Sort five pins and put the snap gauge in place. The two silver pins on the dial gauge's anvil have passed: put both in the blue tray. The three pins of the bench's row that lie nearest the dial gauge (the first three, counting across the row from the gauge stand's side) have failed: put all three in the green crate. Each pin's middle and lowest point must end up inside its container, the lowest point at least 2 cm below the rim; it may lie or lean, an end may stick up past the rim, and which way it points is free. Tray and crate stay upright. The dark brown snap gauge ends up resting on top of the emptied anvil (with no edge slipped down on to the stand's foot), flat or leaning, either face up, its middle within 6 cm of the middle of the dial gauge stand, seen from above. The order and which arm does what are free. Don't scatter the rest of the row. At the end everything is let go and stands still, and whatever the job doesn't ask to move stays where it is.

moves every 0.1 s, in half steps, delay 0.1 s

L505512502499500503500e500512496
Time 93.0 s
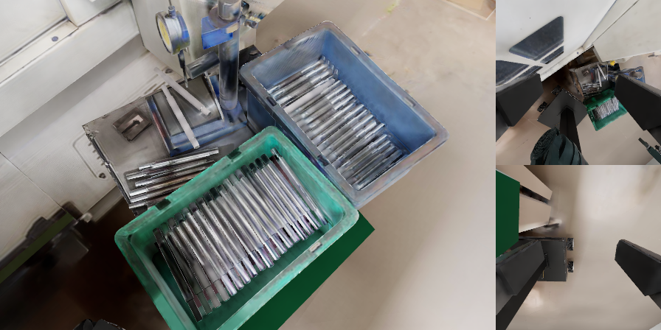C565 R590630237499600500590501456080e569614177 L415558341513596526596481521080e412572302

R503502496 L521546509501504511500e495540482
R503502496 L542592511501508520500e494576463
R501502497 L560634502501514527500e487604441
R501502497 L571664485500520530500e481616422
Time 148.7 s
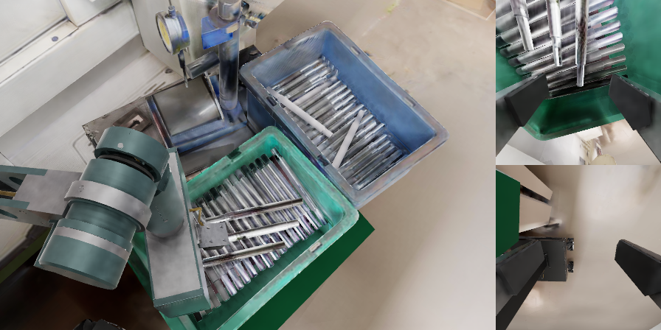C565 R590630237499600500590501456080e569614177 L482641277501600499522499403068e404601286

L524460546502492478500e497526468
L520450567501484472500e493536454
L502450585503478471500e492540443
L476462596504474478500e493538440
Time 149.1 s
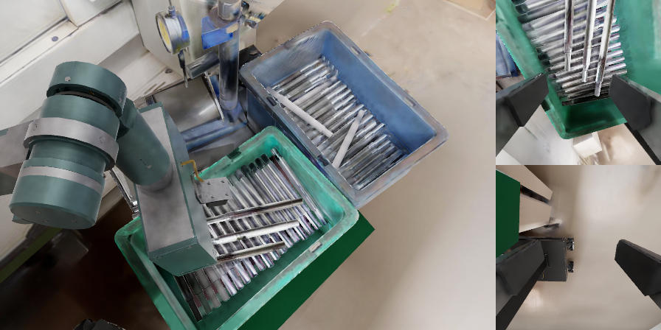C565 R590630237499600500590501456080e569614177 L486632289517598503530497405068e403606279

L456480591503472485500e492532443
L450492572502476490500e493526452
L463500542500484496500e495516469
L485502515499494498500e498506488
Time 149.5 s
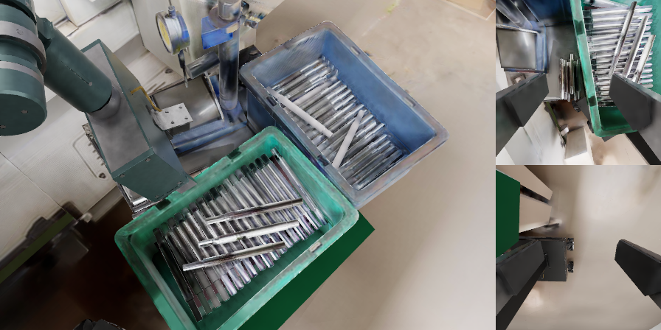C565 R590630237499600500590501456080e569614177 L478628307526596509546496411068e401612269

hold
hold
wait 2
L497508511502498499500e492504498
L487534536502492495500e477514494
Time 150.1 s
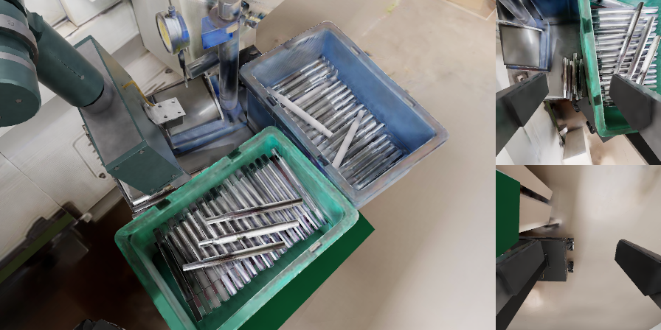C565 R590630237499600500590501456080e569614177 L477628308527596510548496412068e400613268

L473566569502484490500e455524488
L451592596504478491500e439532483
L429604613507474492500e430532478
L408604617510474493500e427530478
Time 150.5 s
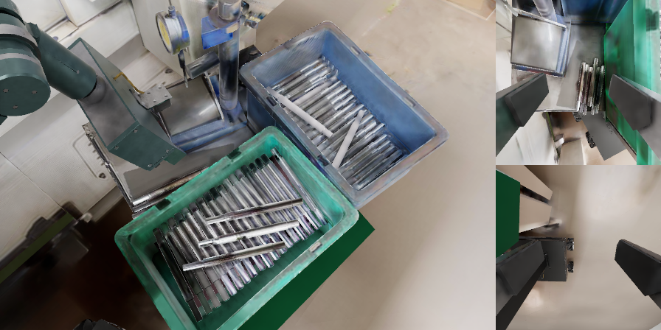C565 R590630237499600500590501456080e569614177 L470642324532593517558495418068e391618265

L400594605512476496500e431526476
L408574583512482501500e444518480
L438544549507490501500e466510487
L474518519e485504492
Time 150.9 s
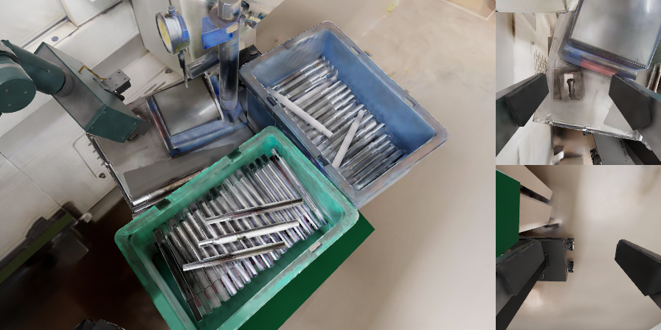C565 R590630237499600500590501456080e569614177 L452659344532590529569499428068e379622261

L495504503
hold
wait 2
L499520503e496502493
L499560503503504501500e492506484
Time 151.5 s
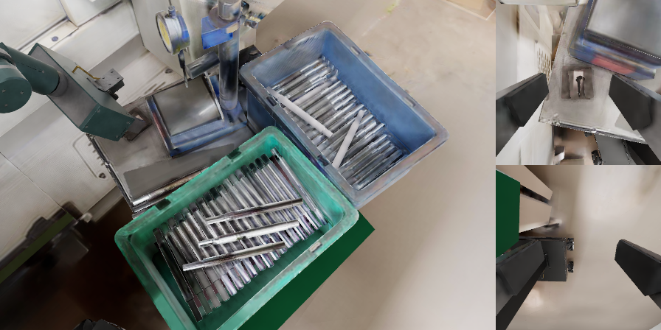C565 R590630237499600500590501456080e569614177 L451661346531590530570499428068e378623260

L497570499e491506482
L495540496e495502491
L497510499
L500508504
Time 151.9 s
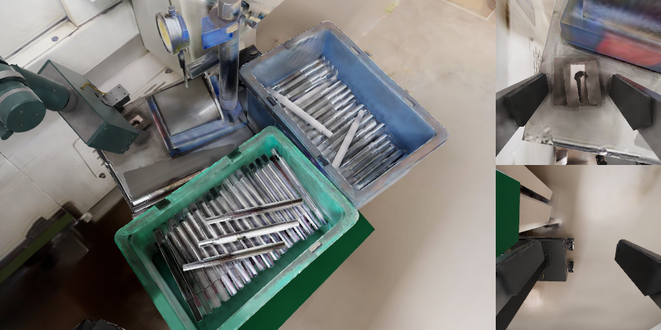C565 R590630237499600500590501456080e569614177 L450670346532590530567501426068e376624258

hold
L504510507
L502510508
L506510508
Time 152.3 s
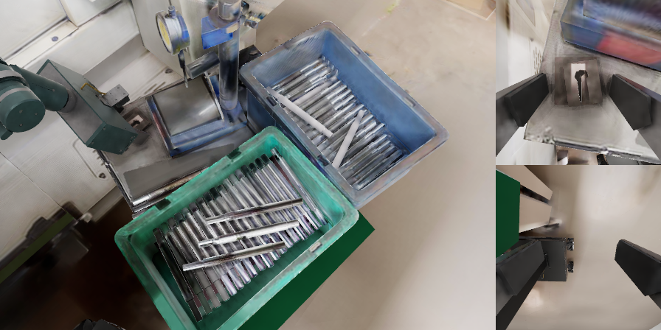C565 R590630237499600500590501456080e569614177 L450670346531590530567502426068e377624257

L502506504
L506512508e498498510
L505504504e496498509
L506510506e494498510
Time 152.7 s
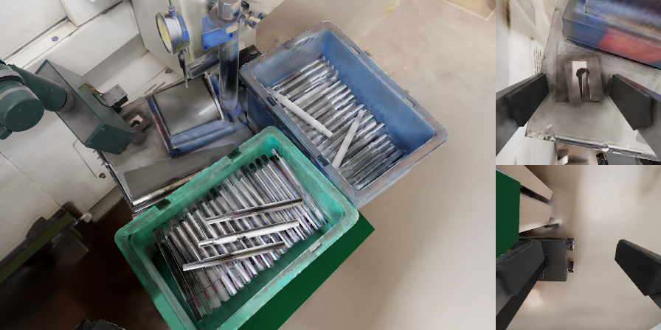C565 R590630237499600500590501456080e569614177 L449670345531590530567502426068e377624257

L510510506e495498512
L504510516e492498518
L503506505e498498508
L516512517e496496518
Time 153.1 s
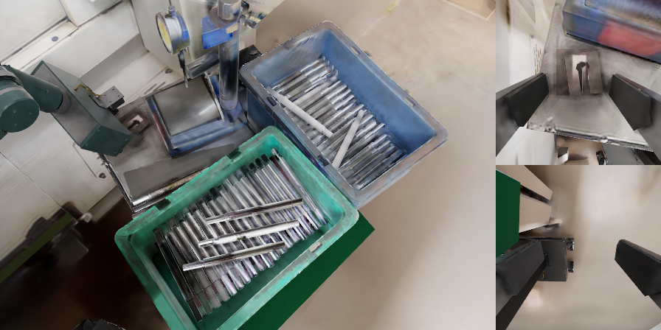C565 R590630237499600500590501456080e569614177 L448669344530591529567501426068e377624256

L518508520e496496518
L504506507
L502510504
hold
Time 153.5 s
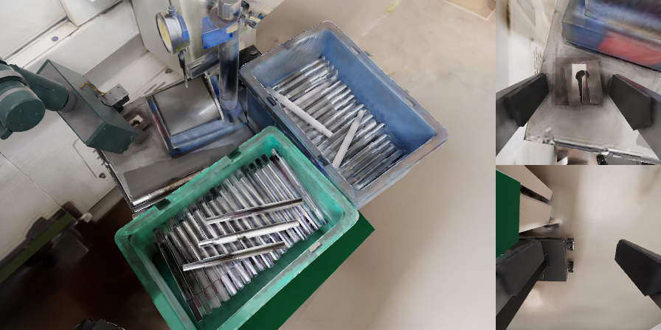C565 R590630237499600500590501456080e569614177 L450670346531590530567502426068e377624257

L506512508
L506510508
L506510508e498498508
L511510512e498498513
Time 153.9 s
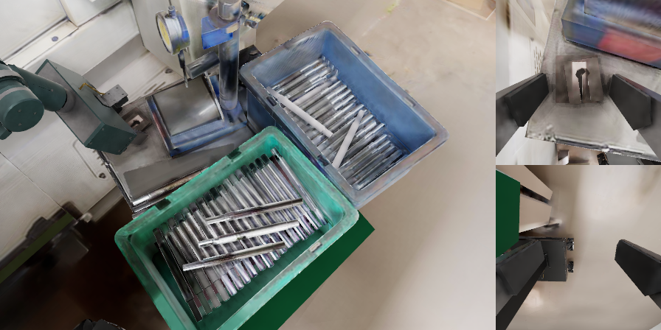C565 R590630237499600500590501456080e569614177 L449670345531590530567502426068e377624257

L505506504e499498507
L506506506e499498507
L505506509
hold
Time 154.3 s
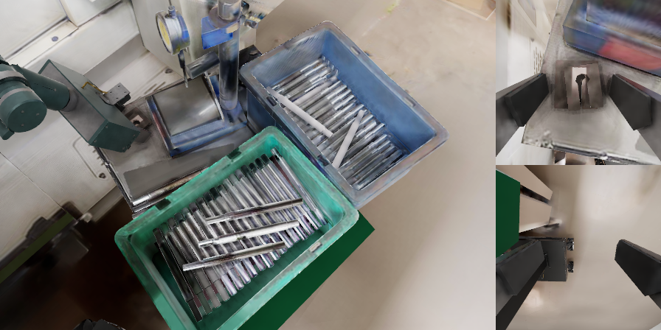C565 R590630237499600500590501456080e569614177 L451670346532590531569500427068e376624258

hold
L500502500501502502470
L500502500501502502470
L497502499498500501487
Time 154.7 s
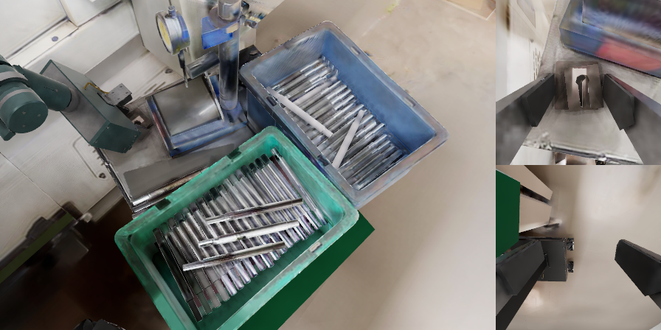C565 R590630237499600500590501456080e569614177 L451670346532589531568501427050e376624258

L496502500498500501490
L497500499500500500490
L500500500500500500490
L500492500
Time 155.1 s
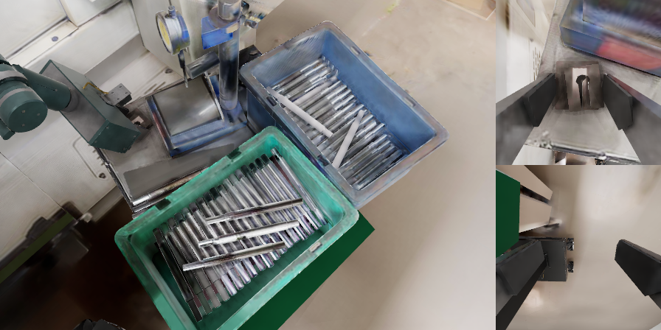C565 R590630237499600500590501456080e569614177 L451670346532590530568501427049e376624258

L500480500
L500474500
L500470500e477496526
L501470502e473496530
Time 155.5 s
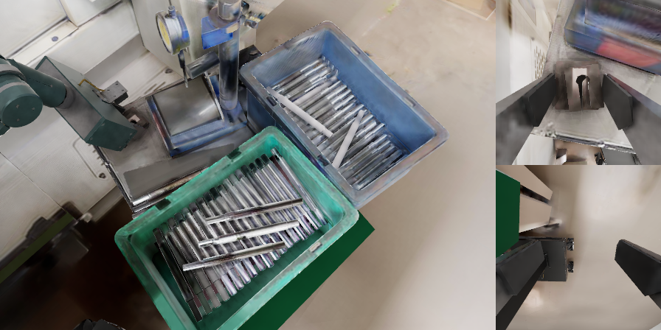C565 R590630237499600500590501456080e569614177 L450667345531590529568500427049e376624259

L498478505
L499490503
hold
hold
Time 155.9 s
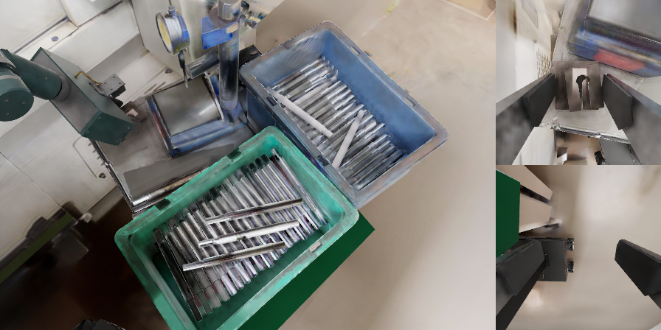C565 R590630237499600500590501456080e569614177 L450663346531590530568501427049e374623263

hold
L502498499500502500490e502500499
L506490494501512497490e504500495
L513478491501522493490e508500494
L518468488501530488490e512500493
L520460487503534485490e514500492
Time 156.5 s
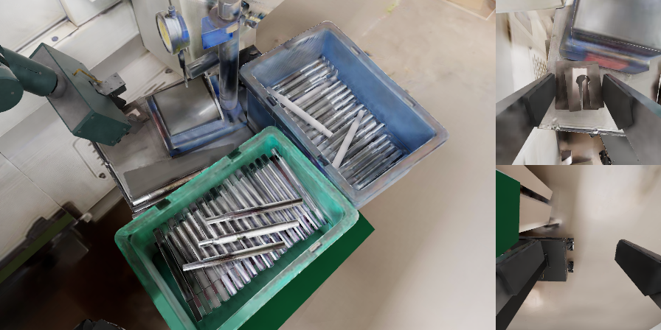C565 R590630237499600500590501456080e569614177 L452660344538589526558499419049e375623262

L520454487505536484490e515500490
L520454487508536485490e516498492
L518456491510530485490e513500491
L511464492510524485490e510500490
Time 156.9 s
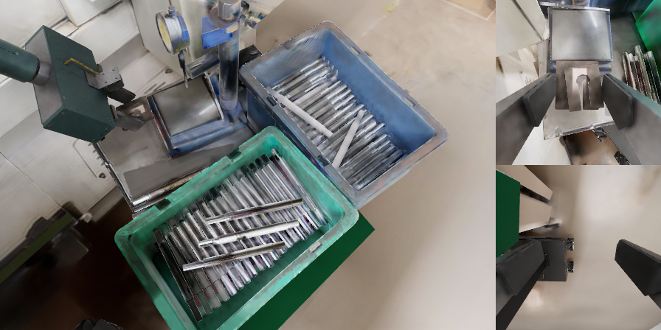C565 R590630237499600500590501456080e569614177 L456651341553583517534497406049e378623260

L506476494506514490490e506500494
L502490499e502500499
hold
hold
